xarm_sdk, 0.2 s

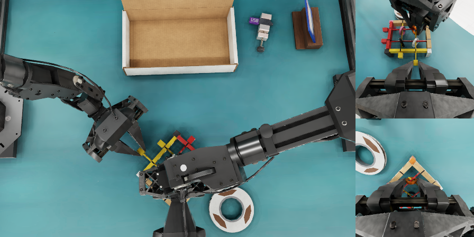R -161 5 43, -9 0 -100, -2 100 0, 31. L -79 93 39, -51 -55 -66, -73 68 -1, 11. Camera -166 4 766, 21 0 -98, -2 -100 0
right.set_servo_cartesian([-160.9, 4.9, 42.6, -179.8, -5.4, -178.9])
right.set_gripper_position(411)
left.set_servo_cartesian([-79.4, 93.2, 38.7, -179.3, -48.5, -133.4])
left.set_gripper_position(146)

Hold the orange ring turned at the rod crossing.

right.set_servo_cartesian([-161.1, 4.9, 42.6, -179.8, -5.4, -179.0])
right.set_gripper_position(0)
left.set_servo_cartesian([-80.6, 89.3, 39.7, -179.2, -48.5, -133.5])
left.set_gripper_position(0)
